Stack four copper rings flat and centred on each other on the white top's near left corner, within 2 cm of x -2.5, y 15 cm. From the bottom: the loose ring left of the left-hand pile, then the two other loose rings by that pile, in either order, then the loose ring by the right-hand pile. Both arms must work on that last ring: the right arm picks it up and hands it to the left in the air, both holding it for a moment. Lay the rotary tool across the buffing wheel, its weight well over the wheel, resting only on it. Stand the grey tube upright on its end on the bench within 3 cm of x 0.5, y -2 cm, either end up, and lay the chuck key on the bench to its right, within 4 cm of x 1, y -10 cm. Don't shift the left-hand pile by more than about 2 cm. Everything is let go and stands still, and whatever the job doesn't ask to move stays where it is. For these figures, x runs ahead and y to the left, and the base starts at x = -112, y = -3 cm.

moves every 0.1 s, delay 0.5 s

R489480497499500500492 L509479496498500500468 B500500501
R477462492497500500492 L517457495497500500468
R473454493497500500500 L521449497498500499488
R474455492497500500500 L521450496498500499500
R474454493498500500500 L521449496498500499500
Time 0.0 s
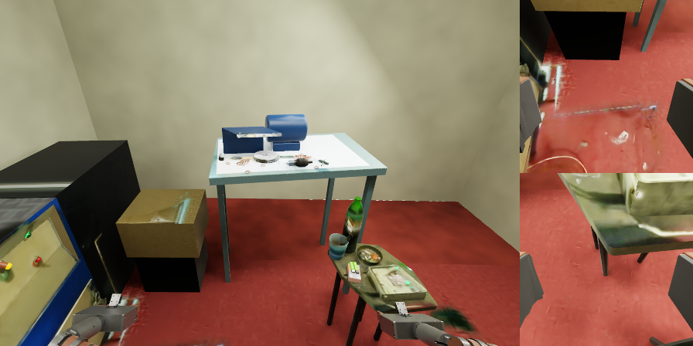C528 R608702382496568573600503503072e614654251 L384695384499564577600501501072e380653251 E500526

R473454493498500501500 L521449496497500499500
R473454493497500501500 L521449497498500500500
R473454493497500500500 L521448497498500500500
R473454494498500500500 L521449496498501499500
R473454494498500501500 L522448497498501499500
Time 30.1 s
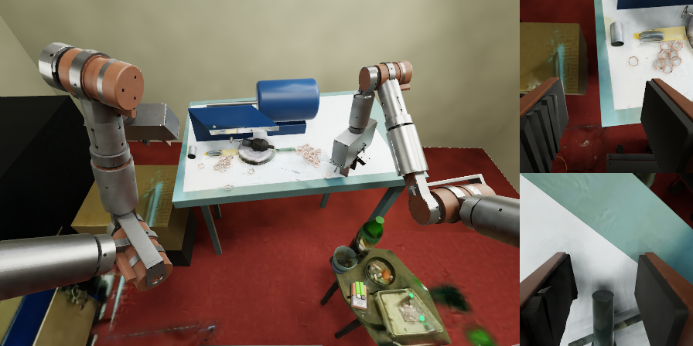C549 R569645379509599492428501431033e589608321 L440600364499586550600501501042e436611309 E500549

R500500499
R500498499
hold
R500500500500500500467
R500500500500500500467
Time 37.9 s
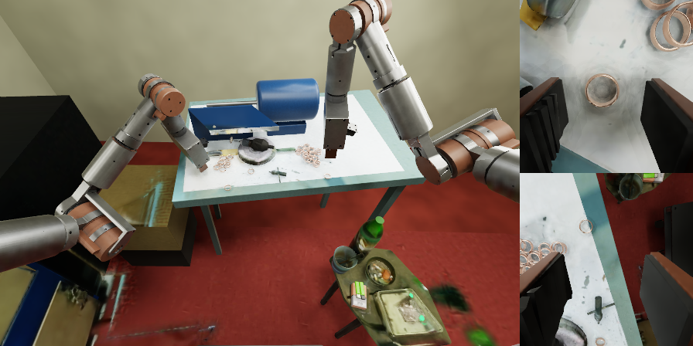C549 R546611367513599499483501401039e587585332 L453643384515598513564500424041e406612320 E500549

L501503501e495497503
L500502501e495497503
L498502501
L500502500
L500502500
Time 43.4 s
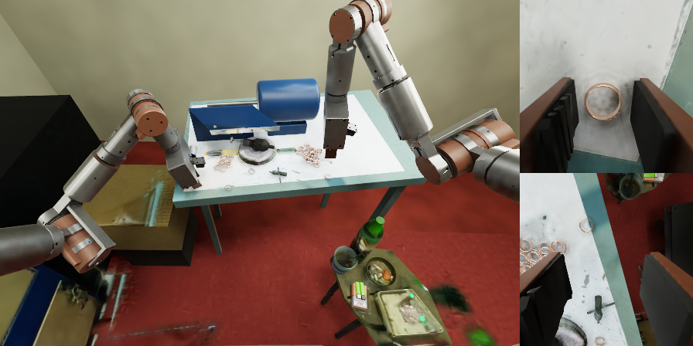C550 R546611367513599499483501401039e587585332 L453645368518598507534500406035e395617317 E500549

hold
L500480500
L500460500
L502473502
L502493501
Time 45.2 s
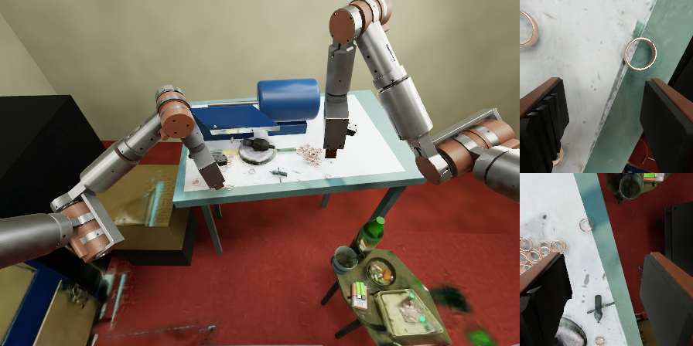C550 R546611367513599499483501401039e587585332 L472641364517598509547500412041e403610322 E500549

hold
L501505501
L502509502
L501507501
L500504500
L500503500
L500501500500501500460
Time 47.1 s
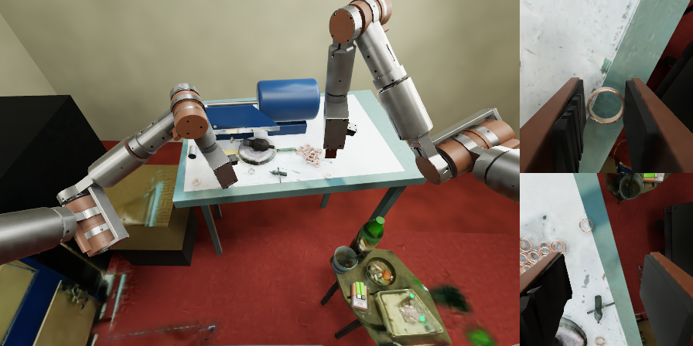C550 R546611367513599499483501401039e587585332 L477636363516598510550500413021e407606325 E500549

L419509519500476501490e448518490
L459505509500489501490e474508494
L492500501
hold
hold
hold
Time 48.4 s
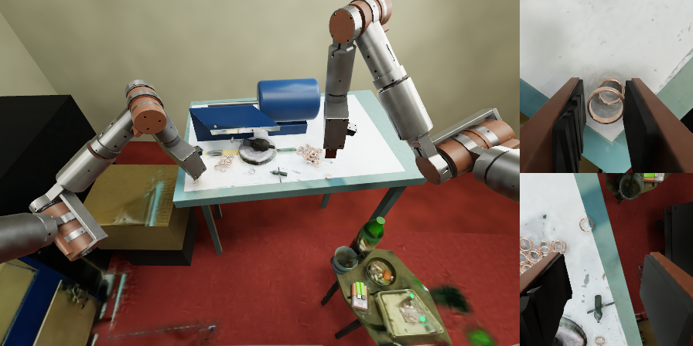C550 R546611367513599499483501401039e587585332 L453638369513598514571501429021e392611322 E500549

hold
L500502500
L500502500
L500503500
L500503500
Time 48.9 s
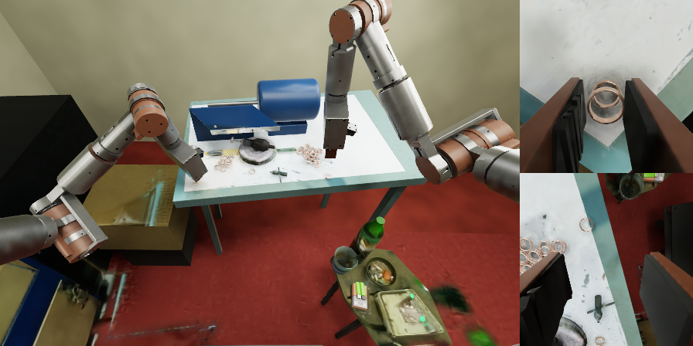C550 R546611367513599499483501401039e587585332 L453639369513598514571500429021e392611322 E500549

L499502499
hold
hold
hold
hold
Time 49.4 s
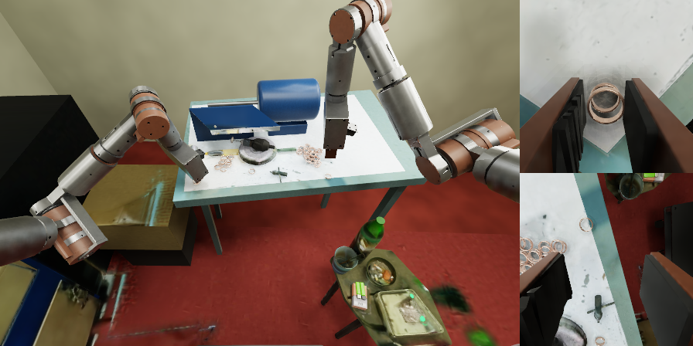C550 R546611367513599499483501401039e587585332 L454641369514598514571500429021e392612321 E500549

L500501500
L500502500
L500502500
L500503500
L500504500
L500504500
L500502500500500500521
L500500500500500500521
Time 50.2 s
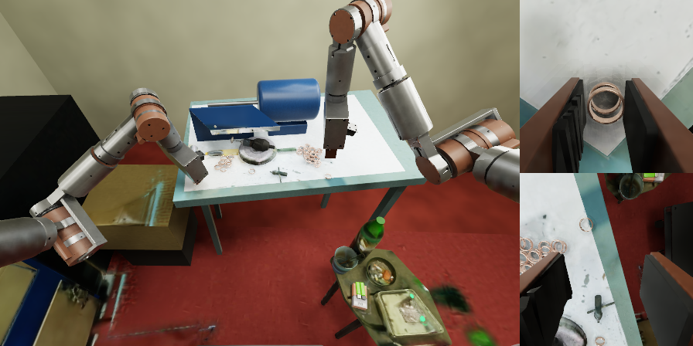C550 R546611367513599499483501401039e587585332 L453642369513598514571500429021e392613321 E500549

L500500500500500500510
hold
hold
hold
L500479500
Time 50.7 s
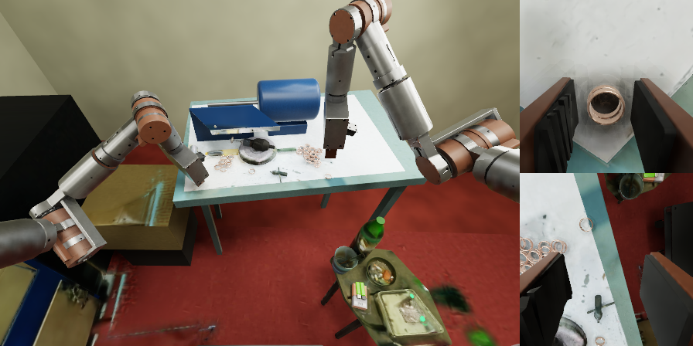C550 R546611367513599499483501401039e587585332 L454643369513598514571500429035e392613321 E500549

L500459500
L502473502
L502493502
hold
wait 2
L505501501500498499500e503499500
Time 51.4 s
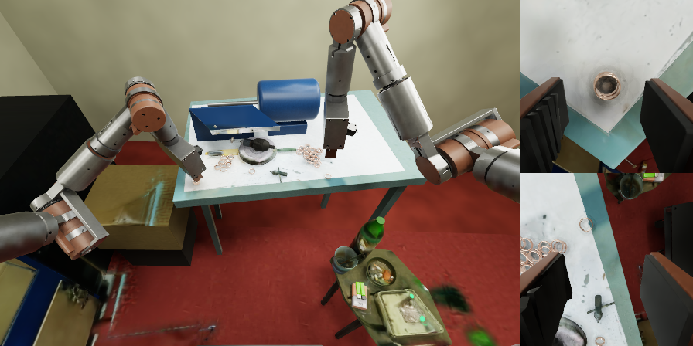C550 R546611367513599499483501401039e587585332 L453635369513598514570501429041e393610323 E500549

L519503504499494499500e513495503
L535506508498490500500e526489506
L548508510498487500500e536484507
L555509510498486500500e541481507
L554508509499485500500e542478505
L550506508501485501500e541477503
L543503507502487502500e537477501
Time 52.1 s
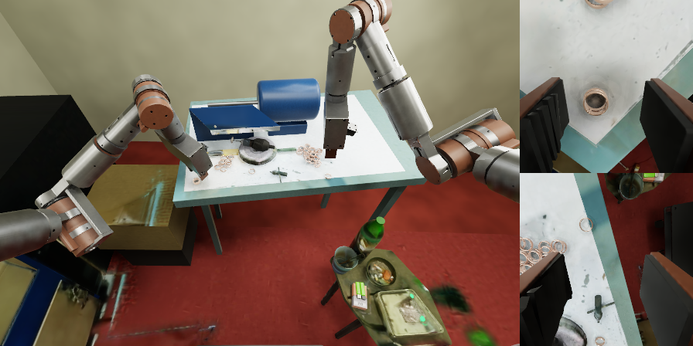C550 R546611367513599499483501401039e587585332 L459636370513598513575499434041e398607324 E500549

L532501506503490501500e529481500
L519500503502494501500e516489499
L507500501e507495500
hold
hold
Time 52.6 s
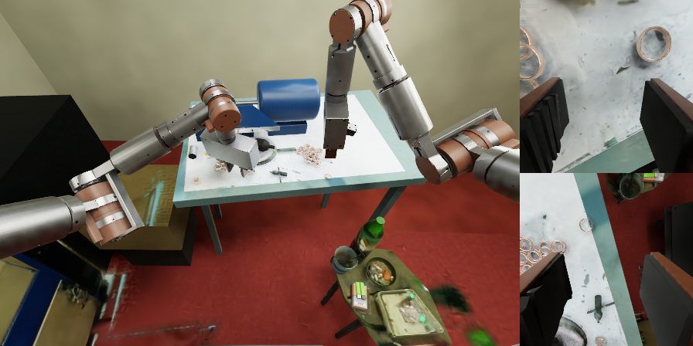C550 R546611367513599499483501401039e587585332 L486641375509599515591498459041e418598327 E500549

hold
hold
L501503502
L502507504
L501509504
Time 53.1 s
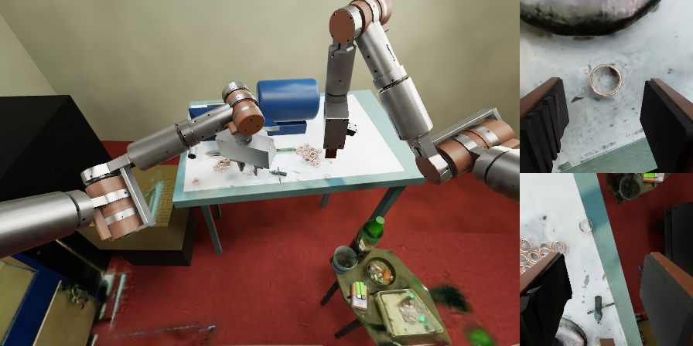C550 R546611367513599499483501401039e587585332 L493641377506598518594500466041e425593327 E500549

L501509503
L501506502e496496503
L500504501e496495504
L499502502500500500460
L500500500500500500460
L499499500500500500481
L500500500500500500481
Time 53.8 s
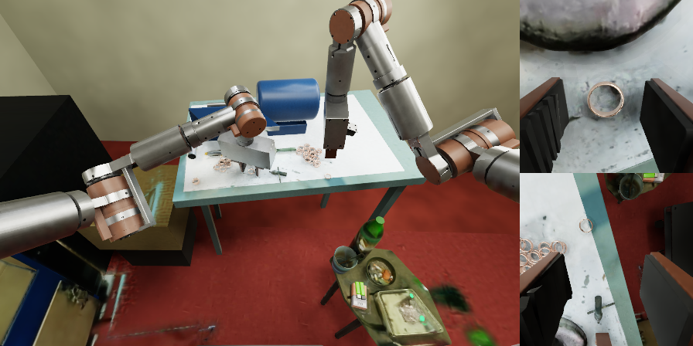C550 R546611367513599499483501401039e587585332 L495645379506598518594500466041e426593327 E500549

L500500500500500500481
L497481493
L495463486
L498477492
L500494499
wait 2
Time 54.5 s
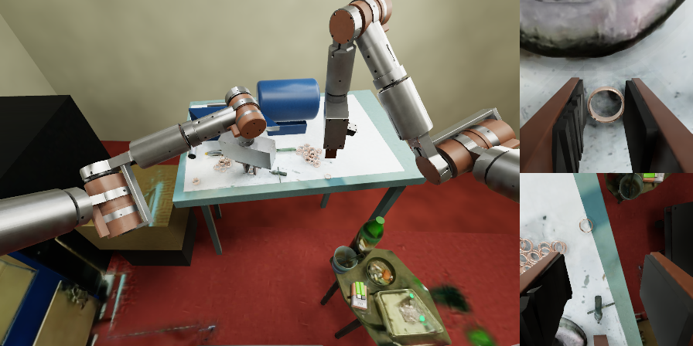C550 R546611367513599499483501401039e587585332 L494644378506598518594500466021e425591328 E500549

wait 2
L495500500500499500490e496502500
L481501499499496500490e484509501
L464503498499493499490e470516502
L450503496499491499490e459522500
L441503493499489500490e454523498
L439502491500489500490e452521495
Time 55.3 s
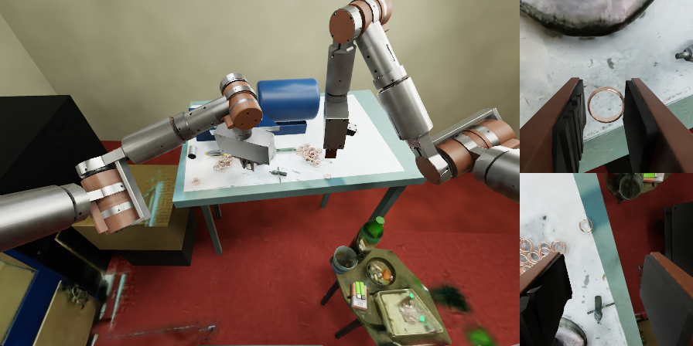C550 R546611367513599499483501401039e587585332 L493636376506598519594500466021e422591329 E500549

L442500490501490501490e455518494
L454499490501492501490e465513494
L472499493501496501490e478507495
L490500498e492503498
hold
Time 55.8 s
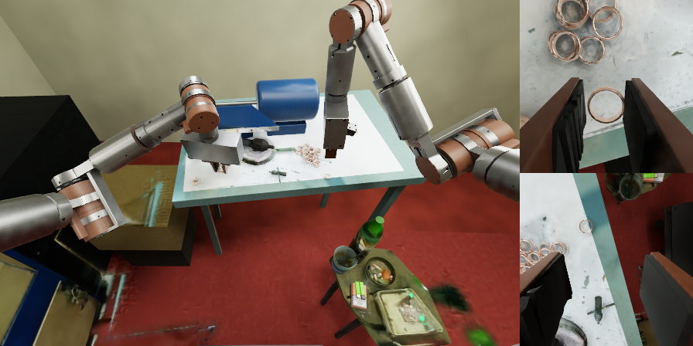C550 R546611367513599499483501401039e587585332 L469637373504598518598499481021e406599329 E500549

hold
hold
hold
L500501499
L500502499
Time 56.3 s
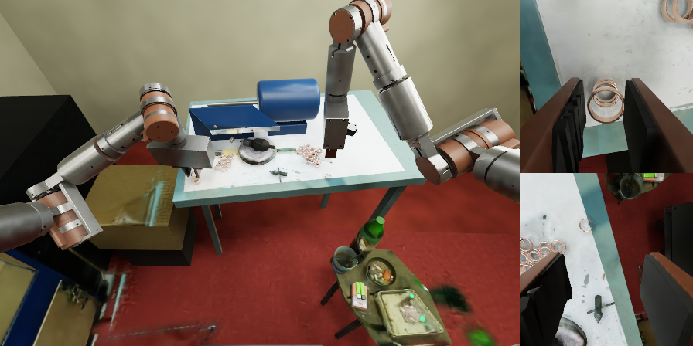C550 R546611367513599499483501401039e587585332 L453636369501598520600501491021e392605327 E500549

hold
L500502500
L500503500
L500503500
L499502500
L499501500
L500502500
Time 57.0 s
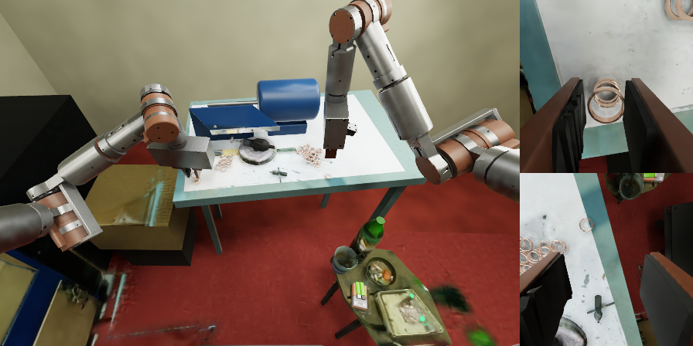C550 R546611367513599499483501401039e587585332 L453637369501598519600501491021e392605326 E500549

L500503500
L500503499
L500503500
L500502500
hold
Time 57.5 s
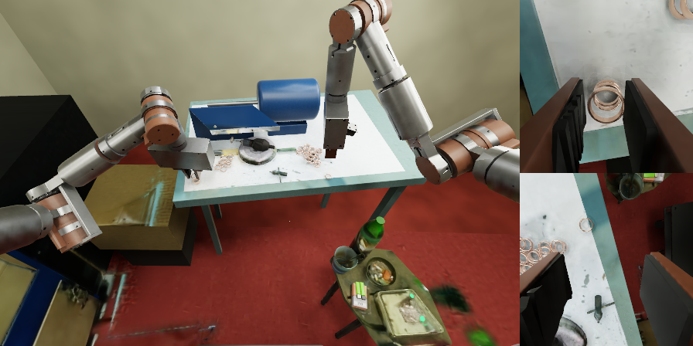C550 R546611367513599499483501401039e587585332 L453638369501598520600500491021e392606326 E500549

hold
hold
hold
L500501500
L500502499
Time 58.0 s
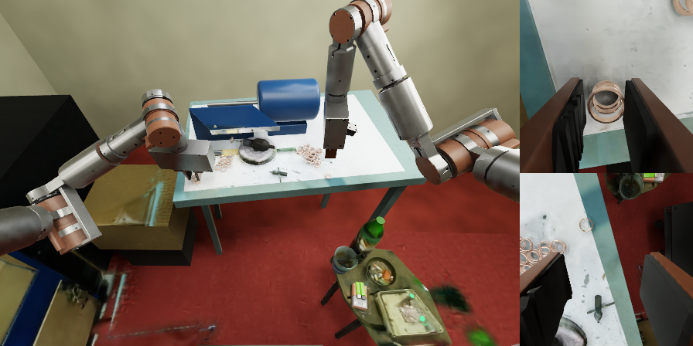C550 R546611367513599499483501401039e587585332 L453640369501598520600500491021e391606326 E500549

L500502499
L500503500
L500504500
L500504500
L500502500500500500521
L500500500500500500521
L500500500500500500510
hold
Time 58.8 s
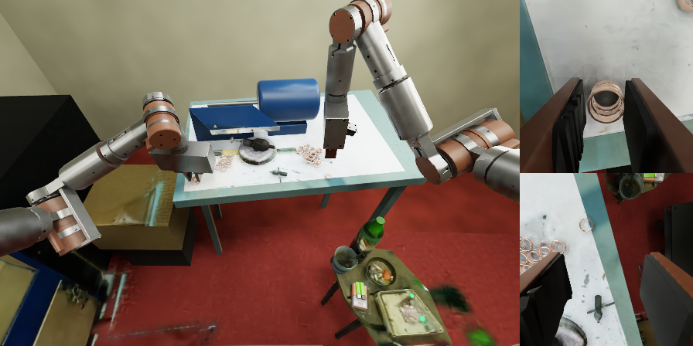C550 R546611367513599499483501401039e587585332 L453641369501598520600500491021e391607325 E500549

hold
hold
L500479500
L500459500
L502472502
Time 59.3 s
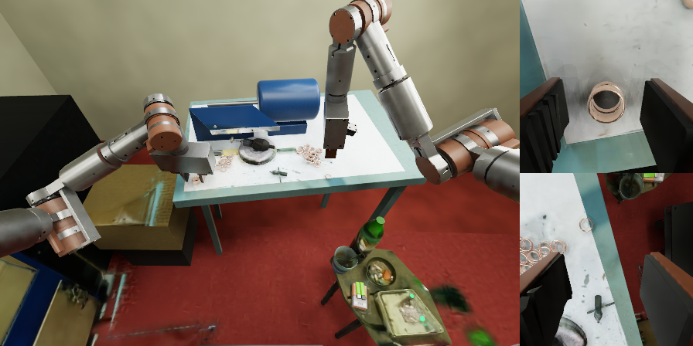C550 R546611367513599499483501401039e587585332 L453642369501598520600500491041e391607325 E500549

L502493501
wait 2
R499501500500499499500e500499500
R499505500502495496500e499499500
R499511500504491492500e499500499
R499517500504488488500e499499499
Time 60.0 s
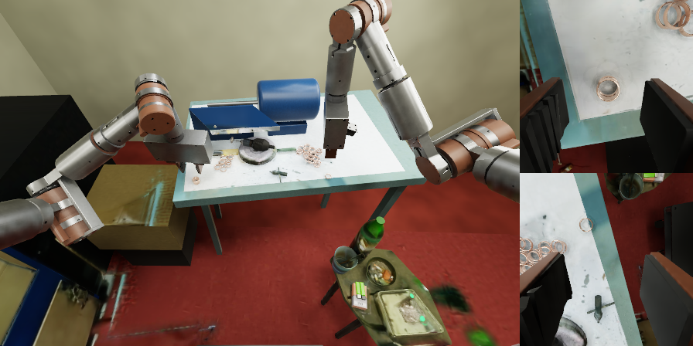C550 R546611367513599499483501401039e587585332 L452632369501598520600501491041e393603328 E500549

R500521501505484486500e498498499
R502522503506482483500e499499499
R504524504506481481500e499497499
R507524506506479480500e500497500
R511522508506479479500e501497500
R512519510506481480500e501496501
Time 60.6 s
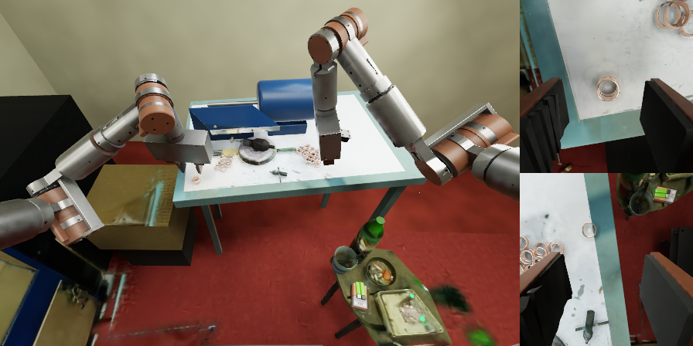C550 R546618367526596507500507400039e586585332 L452632369501598520600500491041e393603328 E500549

R513516511505482481500e501496501
R513513511504484482500e500496501
R511509510503488485500e500496501
R508505508502491489500e500496501
R505503505501494493500e500498501
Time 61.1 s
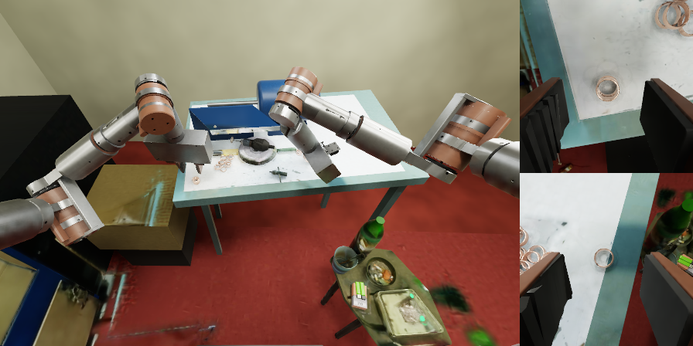C550 R549631370552579533541511409039e586584331 L452632369501598520600500491041e393603328 E500549

R502501502501498497500e500499500
hold
hold
hold
hold
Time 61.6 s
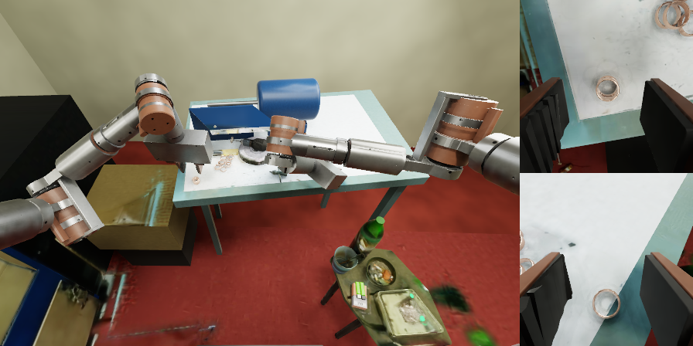C550 R555637375561561551563501423039e587583332 L452632369501598520600500491041e393603328 E500549

R500501500
R500503500
R499503500
hold
R500502500
R500502500
R500503499
R500503500
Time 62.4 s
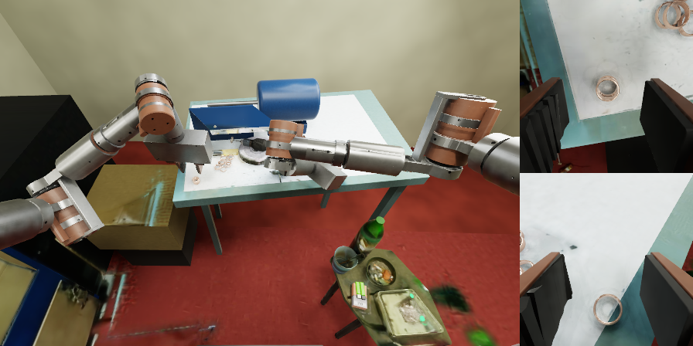C550 R555637376561560552564501423039e586583332 L452632369501598520600500491041e393603328 E500549

R500503500e500495501
R501503500e500495501
R500501501
R500502500
R500503500
